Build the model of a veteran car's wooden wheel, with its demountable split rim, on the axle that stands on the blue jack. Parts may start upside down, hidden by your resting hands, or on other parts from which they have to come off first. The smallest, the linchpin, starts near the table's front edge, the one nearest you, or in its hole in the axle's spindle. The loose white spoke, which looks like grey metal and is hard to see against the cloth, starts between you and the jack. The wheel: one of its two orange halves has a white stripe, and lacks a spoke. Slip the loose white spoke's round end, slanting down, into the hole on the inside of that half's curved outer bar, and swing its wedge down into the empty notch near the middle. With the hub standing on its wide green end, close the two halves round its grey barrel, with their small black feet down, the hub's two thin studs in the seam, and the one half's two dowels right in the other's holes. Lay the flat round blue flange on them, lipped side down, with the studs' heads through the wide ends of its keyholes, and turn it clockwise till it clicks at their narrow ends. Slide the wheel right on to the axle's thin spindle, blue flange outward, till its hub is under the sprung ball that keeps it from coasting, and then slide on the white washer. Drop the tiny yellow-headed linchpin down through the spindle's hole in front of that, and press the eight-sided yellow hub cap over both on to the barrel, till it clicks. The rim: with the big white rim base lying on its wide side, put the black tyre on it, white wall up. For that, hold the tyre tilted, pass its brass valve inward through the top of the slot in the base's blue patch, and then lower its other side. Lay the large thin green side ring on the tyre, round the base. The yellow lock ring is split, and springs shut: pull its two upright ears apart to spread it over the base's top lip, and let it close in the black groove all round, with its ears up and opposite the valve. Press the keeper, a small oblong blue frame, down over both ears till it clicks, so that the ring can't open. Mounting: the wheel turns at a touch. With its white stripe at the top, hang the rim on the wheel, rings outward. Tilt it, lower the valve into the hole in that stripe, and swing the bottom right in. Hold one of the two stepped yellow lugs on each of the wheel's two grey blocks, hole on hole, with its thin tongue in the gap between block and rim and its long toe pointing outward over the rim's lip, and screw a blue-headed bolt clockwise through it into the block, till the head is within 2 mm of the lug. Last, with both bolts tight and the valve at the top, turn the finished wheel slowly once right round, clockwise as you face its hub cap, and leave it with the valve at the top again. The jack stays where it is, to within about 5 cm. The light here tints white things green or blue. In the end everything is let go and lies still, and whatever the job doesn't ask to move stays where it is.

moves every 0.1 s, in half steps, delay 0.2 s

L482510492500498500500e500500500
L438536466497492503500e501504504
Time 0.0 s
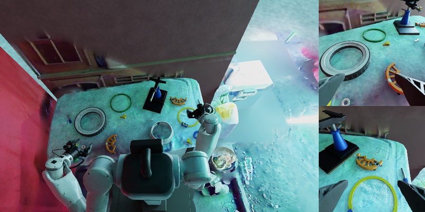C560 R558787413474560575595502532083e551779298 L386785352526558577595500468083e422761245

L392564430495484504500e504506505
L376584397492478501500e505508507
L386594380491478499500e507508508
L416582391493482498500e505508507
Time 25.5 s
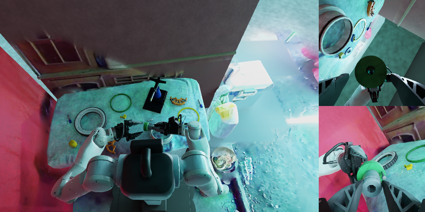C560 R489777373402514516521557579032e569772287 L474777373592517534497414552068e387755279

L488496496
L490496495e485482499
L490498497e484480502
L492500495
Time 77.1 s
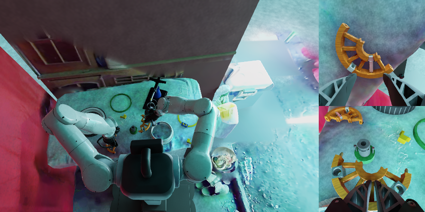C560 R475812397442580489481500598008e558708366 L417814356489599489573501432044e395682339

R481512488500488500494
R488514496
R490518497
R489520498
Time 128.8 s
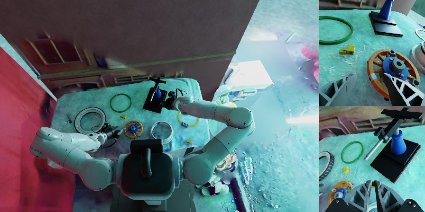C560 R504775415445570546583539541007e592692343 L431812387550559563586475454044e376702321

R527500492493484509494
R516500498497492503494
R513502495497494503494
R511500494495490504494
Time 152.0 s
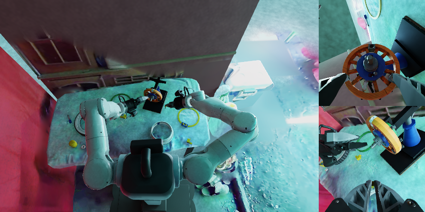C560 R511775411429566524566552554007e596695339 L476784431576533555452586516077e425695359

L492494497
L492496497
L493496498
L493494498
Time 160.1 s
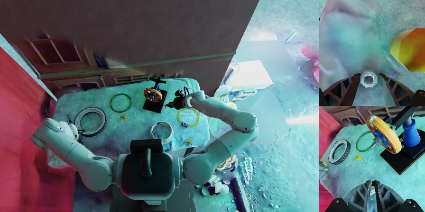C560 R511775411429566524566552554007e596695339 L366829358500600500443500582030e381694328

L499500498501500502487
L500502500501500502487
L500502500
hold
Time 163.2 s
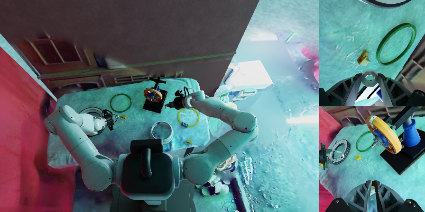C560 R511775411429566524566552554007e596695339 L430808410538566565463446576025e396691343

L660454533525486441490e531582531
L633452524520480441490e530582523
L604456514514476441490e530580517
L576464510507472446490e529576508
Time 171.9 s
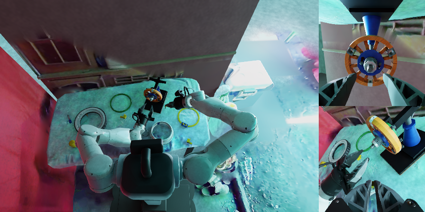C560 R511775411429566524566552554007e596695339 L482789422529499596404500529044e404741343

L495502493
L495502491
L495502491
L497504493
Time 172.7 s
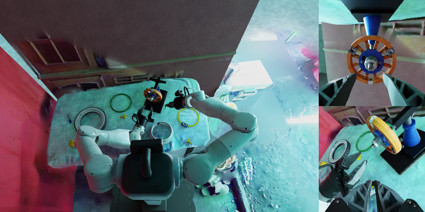C560 R511775411429566524566552554007e596695339 L481789420529499596404500529044e402741342

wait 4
L500470500500500500514
L500440500500500500514
L503420503501500497522
L504422500499500498516
L503452501499500498508
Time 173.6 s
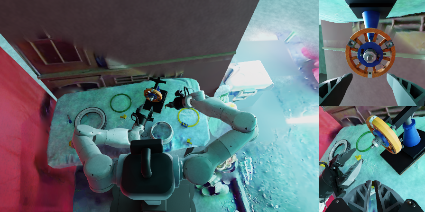C560 R511775411429566524566552554007e596695339 L481782420528500596404499528060e399738341

L503482501
hold
hold
L501498502501502502500e498498501
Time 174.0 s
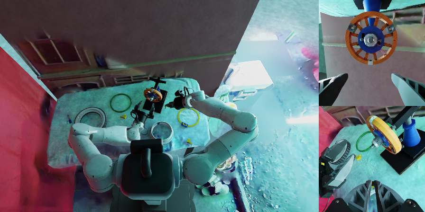C560 R511775411429566524566552554007e596695339 L481774420528500596404500528072e397734341

L501498504504506505500e496492501
L502496506509512512500e493484503
L500496506512518519500e488474502
L498500507512522525500e485466501
L494506507512526532500e482462498
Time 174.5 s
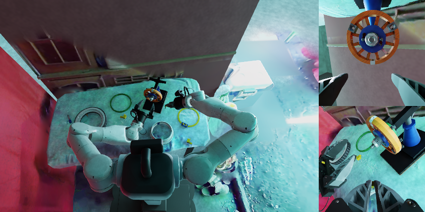C560 R511775411429566524566552554007e596695339 L482774420535498594406493535072e396731342

L486512503512528536500e480456497
L473524502511530541500e479450495
L461534500509532546500e478448491
L441546497505532552500e475446486
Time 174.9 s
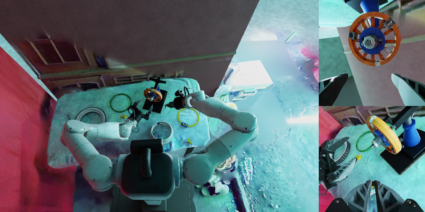C560 R511775411429566524566552554007e596695339 L481776420551500586417472549072e392724341

L421554494501532553500e474444482
L397562488496528557500e474444478
L372568484492524559500e475444473
L352568475486522559500e475448469
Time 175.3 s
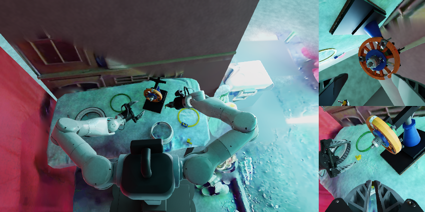C560 R511775411429566524566552554007e596695339 L467787418568524569452443567072e387712338

L329564466481518558500e476452464
L313556457479512557500e476454460
L302548447474506555500e478460459
L302538434470504552500e480464458
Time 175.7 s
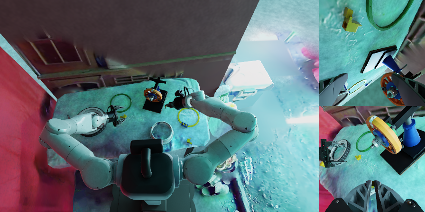C560 R511775411429566524566552554007e596695339 L440801411563555555486439578072e382702332

L305526424469500548500e482470458
L312516415469496544500e484476457
L324506408467494538500e484480459
L342498404468492534500e488486462
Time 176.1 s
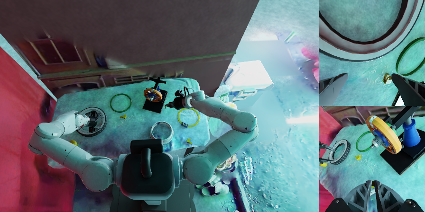C560 R511775411429566524566552554007e596695339 L399810397537585536510457590072e378695323

L360492407471492530500e489488466
L384490413474492523500e491492469
L407488424477492519500e493494475
L428488435480492516500e494496479
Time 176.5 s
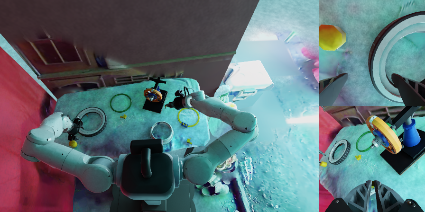C560 R511775411429566524566552554007e596695339 L363811374510599513513486598072e375691315

L450490453486494509500e496498484
L470494473493496505500e497498493
L488496490e499500496
L497498499
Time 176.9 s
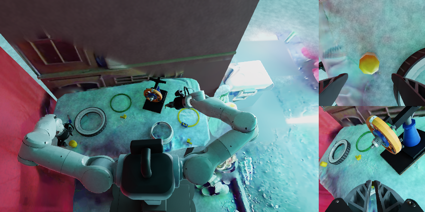C560 R511775411429566524566552554007e596695339 L350809361501600501509499600072e374691311

hold
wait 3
R488500509506512493494
R475502518510526488494
R463496514510526488494
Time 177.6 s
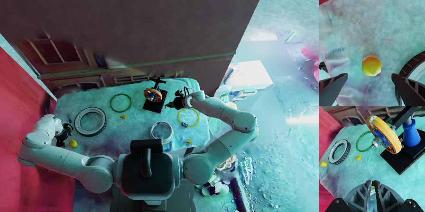C560 R511775411430566527568550553007e596695339 L349809361500600500509500600072e374691310

R463498514510526488494
R463498516512528487494
R464502513511526485494
R464502513510526486494
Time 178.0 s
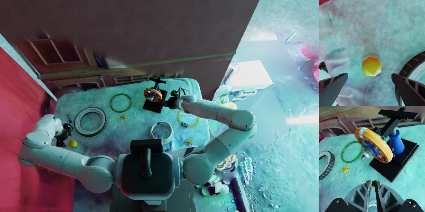C560 R506775417446570547583538540007e593693342 L349809361500600500509500600072e374691310

R464502513510526488494e455508545
R463502514510526488494e447512548
R463506514508528486495
R463504516510528486494
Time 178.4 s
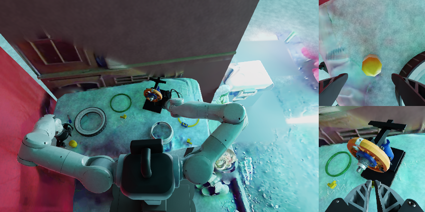C560 R501775421463570561593527526007e586693349 L349809361500600500509500600072e374691310

R467502519512528487494
R468502518511528485494
R468502518510528486494
R467502519510528488494e407522531
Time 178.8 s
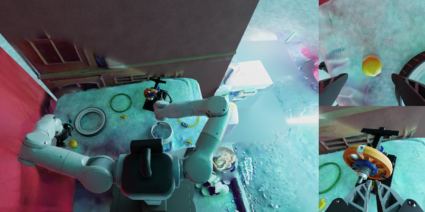C560 R495776424485568572599516506007e570693360 L349809361500600500509500600072e374691310

R469504520510528488494e407524525
R477504513506516493495
R483502511506514493494
R488502513507518491494
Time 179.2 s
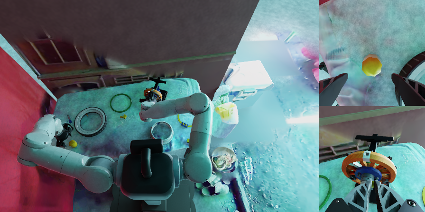C560 R488777428509562578599505485007e549697367 L349809361500600500509500600072e374691310

R482504509505516492495
R492504507504512494494e448492498
R496508506501506497494e464486496
R501504508
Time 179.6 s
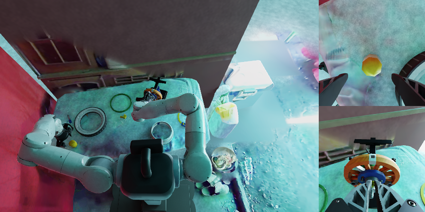C560 R485777430521558579597501474007e538698368 L349809361500600500509500600072e374691310

R501508504
R498512501
R498514501e480496497
R499508503e480488497
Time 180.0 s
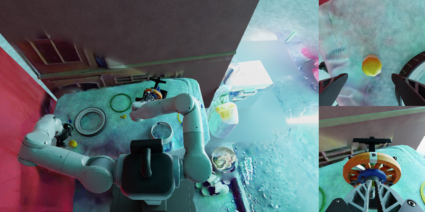C560 R485779431523557579596500472007e534697367 L349809361500600500509500600072e374691310

R500496504
R501496504
hold
hold
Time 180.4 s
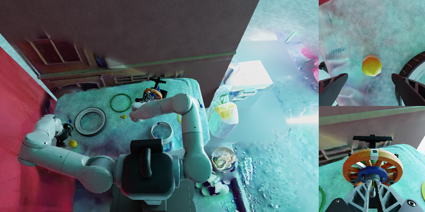C560 R484780431523558579596500473007e532696367 L349809361500600500509500600072e374691310

hold
R503504503
R505508502
R504506500
R503508501
R503510501e491496499
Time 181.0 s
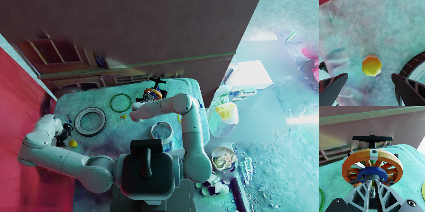C560 R485781431523557579596500472007e532696367 L349809361500600500509500600072e374691310

R503512501e489496498
R501506502
R501508502
R500512500
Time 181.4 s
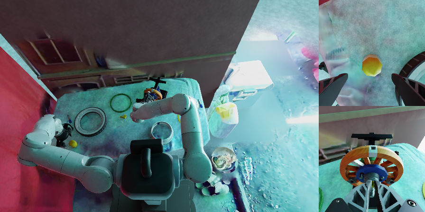C560 R485782431523557579596500472007e531696367 L349809361500600500509500600072e374691310

R499512498
R500512500
R500512500
R500512500
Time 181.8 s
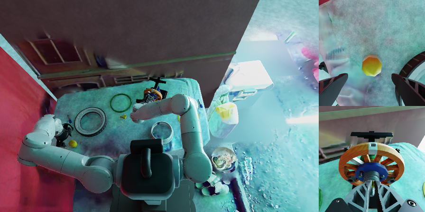C560 R485784431523558579596500472007e530697367 L349809361500600500509500600072e374691310

R500506500
hold
hold
hold
